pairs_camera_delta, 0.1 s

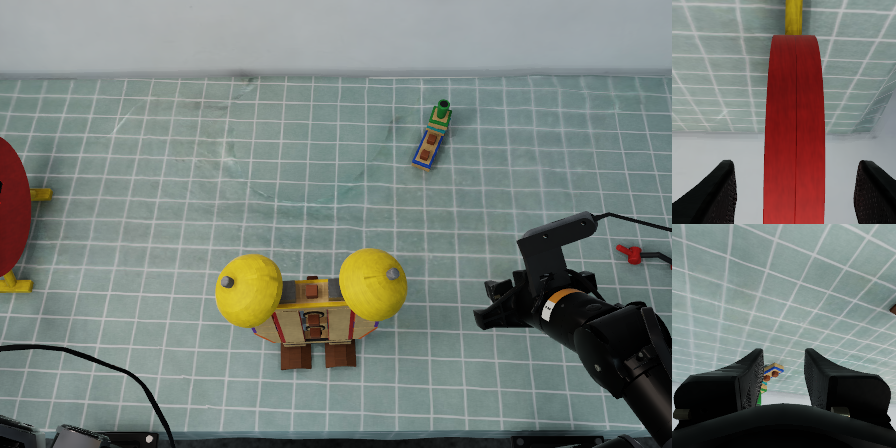R 215 76 740, -19 -12 97, -94 30 -15, 32. L -486 73 713, 0 -37 93, -100 1 0, 49. Camera 852, 0 -40 -92

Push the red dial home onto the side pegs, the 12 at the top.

R: position x=-1 y=-7 z=-7 rotation rx=+2.0 ry=-0.6 rz=-0.4 grip=+1 | L: position x=+1 y=-3 z=+7 rotation rx=+0.1 ry=+0.2 rz=+0.4 grip=+1
